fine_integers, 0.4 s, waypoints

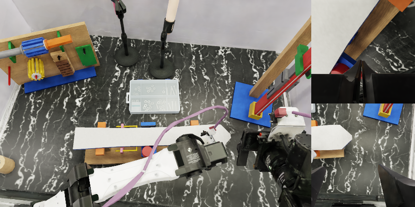R 239 -299 287, 76 7 -64, 9 -100 0, 85. L 223 -76 132, 40 8 -91, -73 -57 -37, 0. Camera 57 -41 893, 41 3 -91, 10 -100 1
23857,-29851,28708,-28138,-1263,-13110,8475,22321,-7624,13179,-25362,12881,-4768,0

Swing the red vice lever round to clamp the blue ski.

23875,-29822,28616,-28113,-1291,-13146,8516,20867,-7357,11742,-25620,12663,-5071,0
